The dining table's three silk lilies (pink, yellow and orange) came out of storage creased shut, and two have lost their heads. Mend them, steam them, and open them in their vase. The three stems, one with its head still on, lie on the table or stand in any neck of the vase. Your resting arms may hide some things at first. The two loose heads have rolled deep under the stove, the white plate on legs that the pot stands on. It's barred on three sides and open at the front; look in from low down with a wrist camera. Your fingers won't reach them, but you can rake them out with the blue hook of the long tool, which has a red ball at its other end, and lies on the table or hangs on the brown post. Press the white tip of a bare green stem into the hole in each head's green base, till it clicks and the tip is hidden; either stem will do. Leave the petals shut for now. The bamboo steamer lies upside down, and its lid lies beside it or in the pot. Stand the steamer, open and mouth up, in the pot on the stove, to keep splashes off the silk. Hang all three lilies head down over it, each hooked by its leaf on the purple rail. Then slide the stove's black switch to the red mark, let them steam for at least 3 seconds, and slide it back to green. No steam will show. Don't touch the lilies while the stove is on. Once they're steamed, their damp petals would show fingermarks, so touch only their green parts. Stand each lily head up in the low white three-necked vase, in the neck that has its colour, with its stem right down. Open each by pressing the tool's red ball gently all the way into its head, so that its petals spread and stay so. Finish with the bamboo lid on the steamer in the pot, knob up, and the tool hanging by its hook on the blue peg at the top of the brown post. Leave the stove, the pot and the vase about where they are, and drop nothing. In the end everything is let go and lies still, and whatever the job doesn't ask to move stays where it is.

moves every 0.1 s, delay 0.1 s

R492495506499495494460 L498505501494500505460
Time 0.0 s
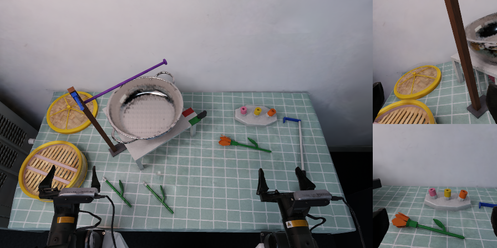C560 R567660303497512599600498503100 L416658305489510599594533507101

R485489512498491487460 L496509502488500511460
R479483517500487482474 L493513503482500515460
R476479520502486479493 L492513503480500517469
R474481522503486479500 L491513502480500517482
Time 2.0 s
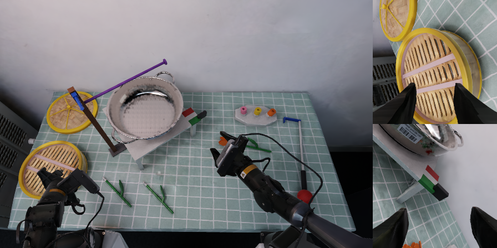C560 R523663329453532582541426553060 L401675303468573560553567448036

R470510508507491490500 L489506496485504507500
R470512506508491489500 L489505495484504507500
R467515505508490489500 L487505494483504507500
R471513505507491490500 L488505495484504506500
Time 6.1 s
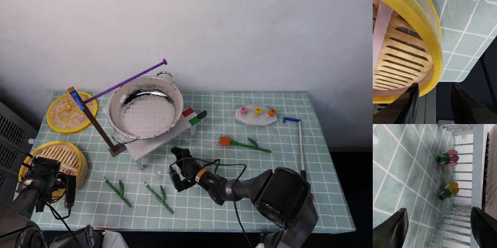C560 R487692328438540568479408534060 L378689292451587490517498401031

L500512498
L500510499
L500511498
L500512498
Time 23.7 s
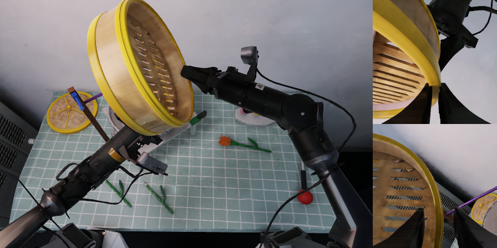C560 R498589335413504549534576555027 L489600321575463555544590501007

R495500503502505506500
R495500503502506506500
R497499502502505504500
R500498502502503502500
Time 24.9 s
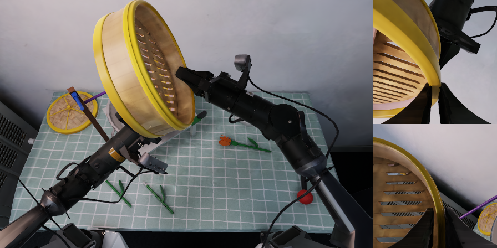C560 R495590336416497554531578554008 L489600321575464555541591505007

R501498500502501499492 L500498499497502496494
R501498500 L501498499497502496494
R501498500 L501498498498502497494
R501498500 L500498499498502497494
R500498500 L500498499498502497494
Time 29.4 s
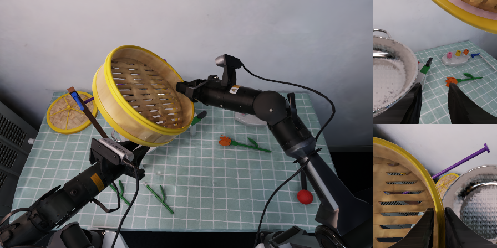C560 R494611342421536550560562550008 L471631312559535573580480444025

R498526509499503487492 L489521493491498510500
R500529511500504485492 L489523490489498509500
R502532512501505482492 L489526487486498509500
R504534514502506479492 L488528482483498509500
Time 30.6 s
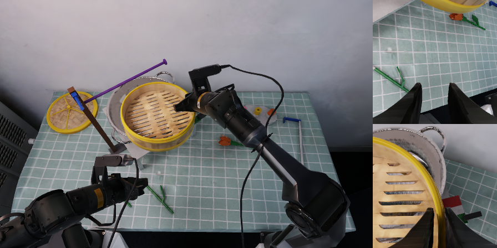C560 R500642357471573562593505538008 L468650291552574542585449485025

R474496535506500498492 L484516477489504511500
R475495531505499499492 L484515477491504511500
R476495527504499500492 L484513479492505511500
R480495522504498500492 L485512483494505511500
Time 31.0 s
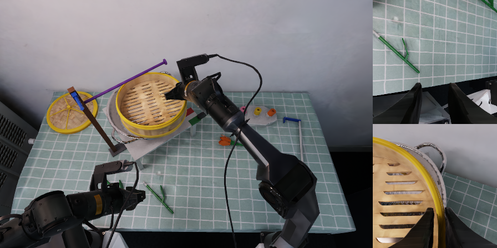C560 R494643368475572564593501536008 L467654283549582530586449498025

R483494518504498500492 L486509491498507510500
R484494515504498501492 L488507496502508509500
R486493512504498501492 L489506500504508509500
R487493510503498501492 L489505501505508509500
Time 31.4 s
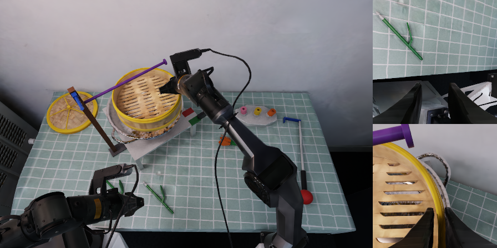C560 R490644374475572565593500536008 L466655279548584524587450503025

R488493509503498501492 L488505502505508509500
R488493508503498501492 L488505502505508509500
R488494508504498501492 L490505503505508508500
R489494507504498501492 L493503503505507506500
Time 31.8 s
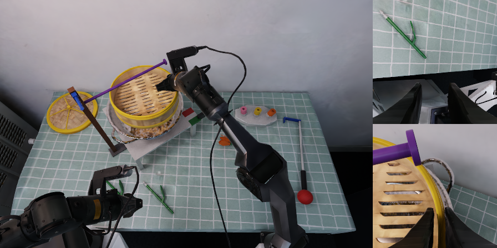C560 R487644376475572564593500536008 L464656279546586523588453501025

R491494505504498501492 L496501502504505504500
R493493503503498501492 L498500501503503502500
R494492502503498501492
R494492502504498501492
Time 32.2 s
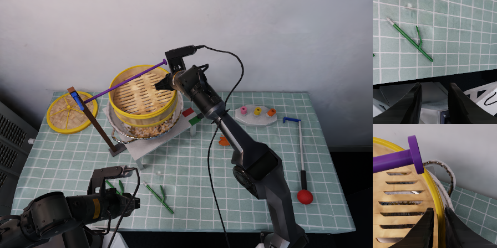C560 R486644378475572564593500536008 L463656280543587525590457496025

R494492502504499501492
R495493502504499501492
R496494503503499501492
R497495502
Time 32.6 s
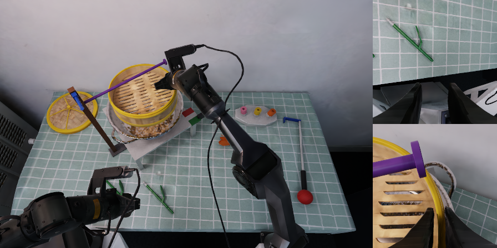C560 R486643378474572565593500537008 L463656280543587525590457495025

R498497501
hold
hold
hold
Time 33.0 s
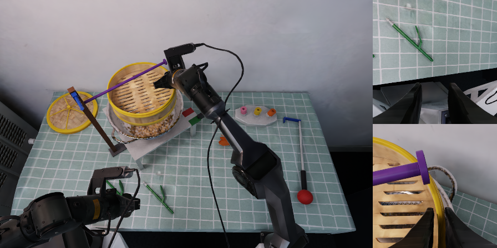C560 R485642378473570566593500537008 L463656280543587525590457495025

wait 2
R498515502500500499492
R496529504500500498492
R497528503
R498530501
R499527501
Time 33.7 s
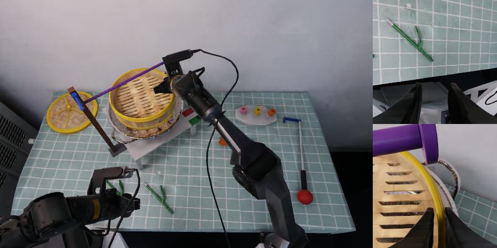C560 R484651379475571566592497538008 L463656280543587525590457494025

R500525501
R500515500
R501510499
R501507499
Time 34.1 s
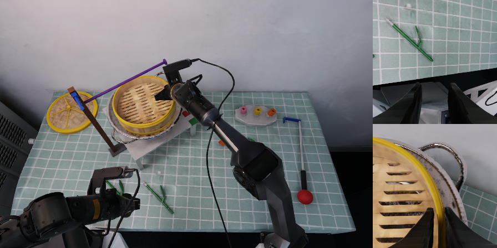C560 R484660380475572565592497538008 L463656280543587525590457494025

R501508499
R501509499
R502507499
R502506499
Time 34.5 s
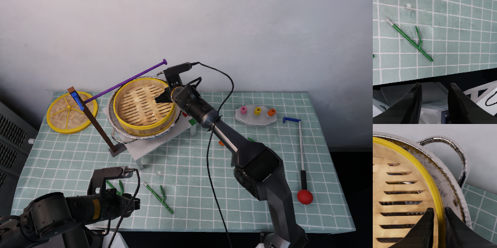C560 R484664380475571566592497538008 L463656280543587525590457494025

R501505498
R502505499
R502505499
R502503498
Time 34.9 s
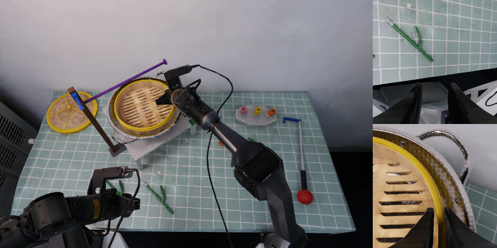C560 R484666380475571566592497538008 L463656280543587525590457494025

R502500498
R502499498
R502499498
R502499498
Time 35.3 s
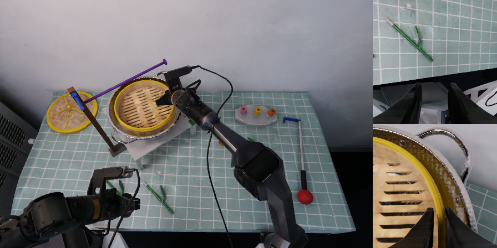C560 R484667380475571566593498538008 L463656280543587525590457494025

R502499498
R502499498
R501499499
hold
hold
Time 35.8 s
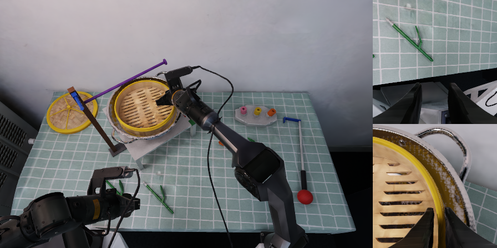C560 R484667380475571566593498537008 L463656280543587525590457494025

hold
R501500500500500499514 L500505504503505505535
R500500500500500499510 L500510508506510510535
R501500500500500499506 L499514511509513514520
R501507500 L499517513510515517500
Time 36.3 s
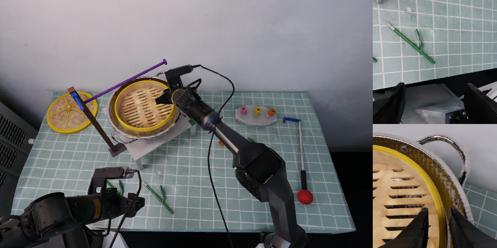C560 R484664380474569567593500537018 L463657281541587527591461488058

R504499495499500497500 L498519514510515518500
R506488490499500497500 L498520514511515518500
R508475485498500497500 L498519513510513517500
R510467482498500497500 L498517512509512516500
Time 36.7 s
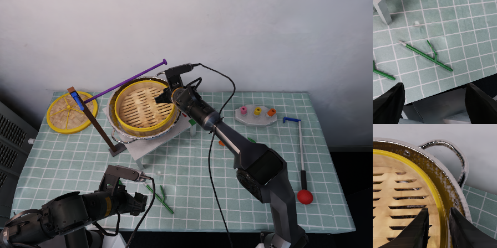C560 R484660379474569568593500537018 L463661285531590532593479470059

R510468482498500497500 L498515510507510513500
R520483496500502497531 L498514508506509512500
R530497509501505496531 L498514508506509512500
R537506518502507495518 L498514508506509513500
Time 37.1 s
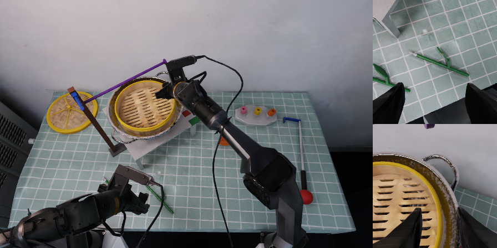C560 R487649375474568569593499536039 L463665288523590538591494458059

R534509519501507496500 L498512507505507511500
R536507519502508496500 L497512507505507511500
R539505519503508497500 L497513507506508511500
R543504521504508496500 L497514508506509512500
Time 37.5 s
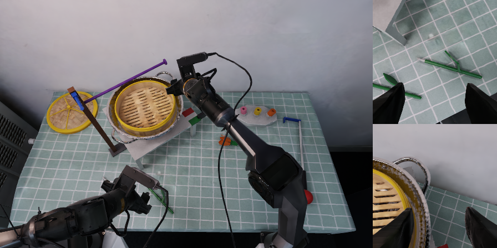C560 R497649380482566572596494529049 L463667291518589542587505451059

R535504517503506497500 L497511506505507510500
R535505515503506497500 L497511507505507510500
R538505515503507496500 L497512507505507511500
R544505516503508496500 L497513508506508513500
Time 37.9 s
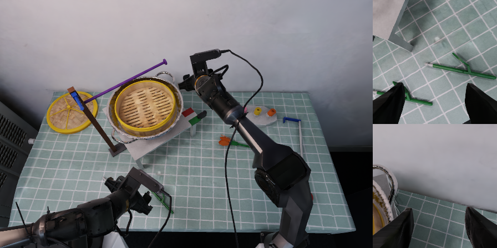C560 R508649385488563577597491522049 L462670293514587547582516445059

R537505514502507496500 L497511506505507511500
R538505512502506497500 L497512507505507511500
R541505511503506496500 L497512507505508511500
R546506512503507496500 L497513508506509512500
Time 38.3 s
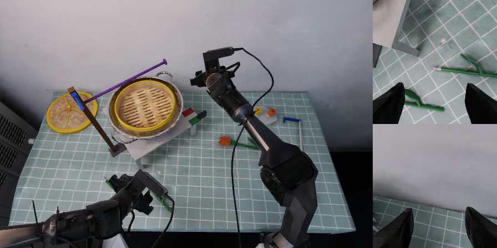C560 R520649389496560580598487515049 L462673295509585551575528441059

R537506510502506496500 L497511506505507510500
R537506508502506496500 L497511507505506511500
R540506507502506496500 L497511507506507511500
R547506507503506496500 L496513508506508512500
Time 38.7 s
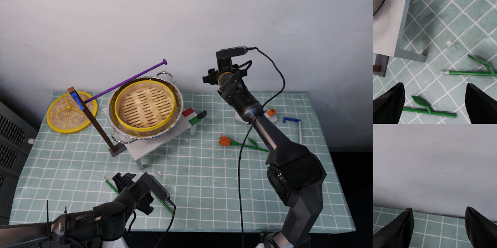C560 R532649392503557582598484508049 L462675297506583556567539436059

R539506506502505497500 L496511506505506510500
R539506504501505496500 L496510507505506510500
R541507502501505496500 L496511507506506511500
R547508502501506496500 L496512508506507512500
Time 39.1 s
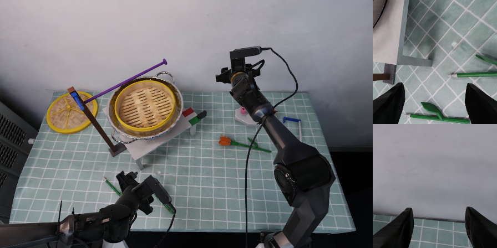C560 R544649394509554584598481502049 L462677299503579561558548434059

R539507502501505496500 L496510507505505510500
R539508500501505496500 L496510507505506510500
R541509497501505496500 L496511507506506511500
R546510496501505496500 L495512508507507512500
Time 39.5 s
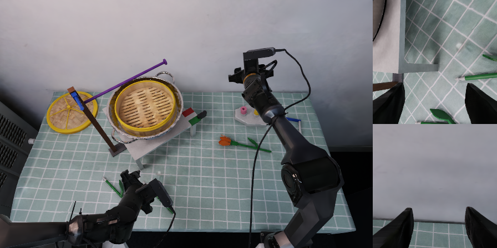C560 R556649394515551585597477497049 L463680302502575566547557433059

R537509497500504497500 L495510507506505509500
R537510495499504497500 L496509507506505509500
R539511492499504496500 L496510508506506510500
R546513489499504496500 L495511508507507512500
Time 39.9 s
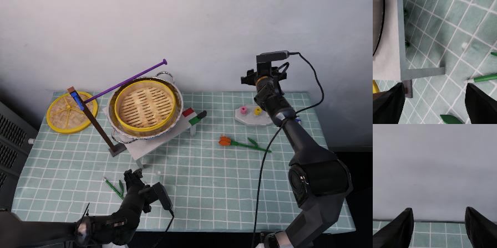C560 R568650393520549585596474493049 L463682304501571571536566434059

R537511491499504497500 L495509507505505510500
R536513489498503497500 L496509507506505509500
R537515486497503498500 L496510507506506510500
R542518483497503497500 L495511508507507511500
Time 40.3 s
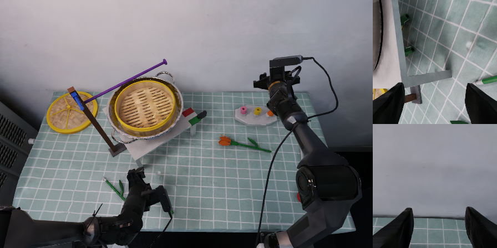C560 R579652390523548585595472490049 L463685306500566575525572436059

R535515486497503498500 L495508507506505509500
R533516483496503498500 L495508507506505509500
R533518480496503498500 L495509508507505510500
R538521476495503498500 L495510508507507511500
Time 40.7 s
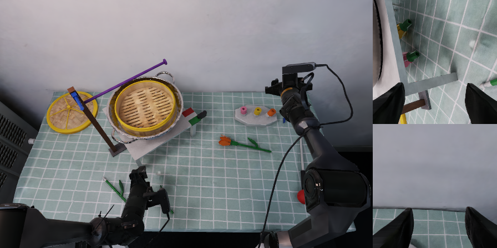C560 R590656385526549583595470488049 L463687308501562579513578439059

R531518481496503499500 L495507507506505509500
R529518479496502499500 L495504505504502506500
R529520475496502500500 L494502503503500504500
R533522471495503500500 L493501502502498503500
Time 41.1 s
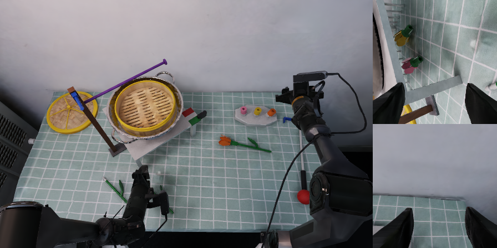C560 R599660378528551582594469487049 L463689309503558581503581442059

R527519476496503500500 L492501502502498503500
R525519475496503500500 L493501502502498503500
R525520471496503501500 L493500502502498502500
R528523466496503501500 L495499502
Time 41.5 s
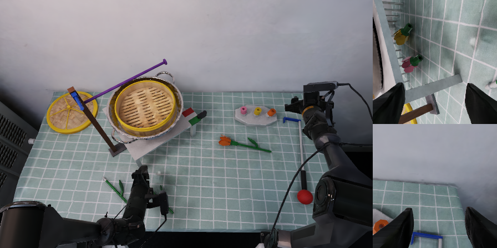C560 R607664371529553579594469487049 L462690309501558582502582442059

R523519472497503501500 L497499501
R521519471497502500500
R520520467498503501500
R522523462497504501500
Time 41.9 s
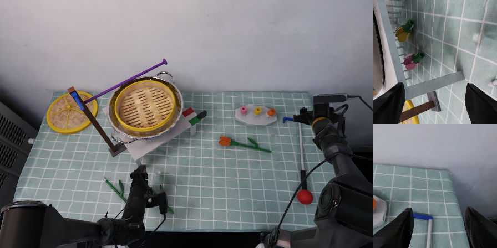C560 R614668361529556577594470486049 L461690310500557582503582443059

R518519470498503501500
R514519469497503502500
R512520465497503503500
R512523459497503504500
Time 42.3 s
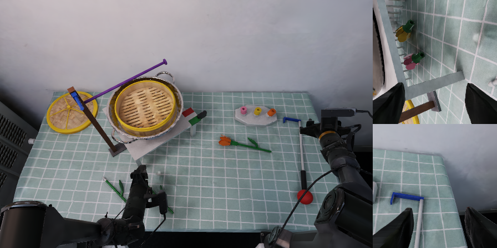C560 R619673351531557576594471483049 L461690310500557582502582443059

R509520467497502503500
R504520467497502504500
R500522464497502506500
R498525459496503508500
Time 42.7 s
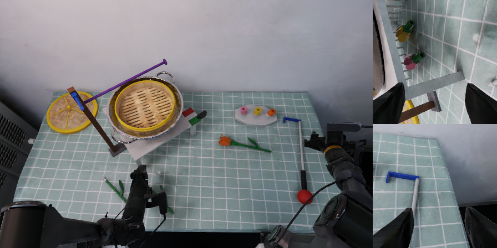C560 R621678340530560574595474482049 L461690310500557582502582443059

R498522467497502507500
R494522468497502507500
R489523466497502509500
R486525463496502510500
